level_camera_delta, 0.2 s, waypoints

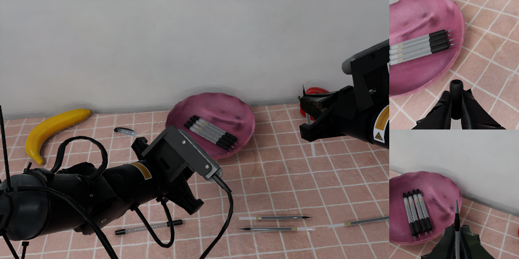R 159 352 395, -42 41 81, 88 -3 47, 4. L -37 439 349, 48 59 65, 64 27 -72, 8. Camera 557, -5 71 70, 100 7 0

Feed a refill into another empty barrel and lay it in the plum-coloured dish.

R470450523503496541496 L514460511508499469492
